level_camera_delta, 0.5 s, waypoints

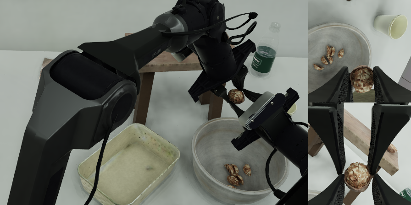R 242 516 589, -44 19 88, 68 -56 46, 31. L 221 504 604, 49 84 22, 70 -53 47, 28. Camera 718, 9 68 73, 99 -13 0

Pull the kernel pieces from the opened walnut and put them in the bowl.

R499498500501500500489 L502499500500500500481
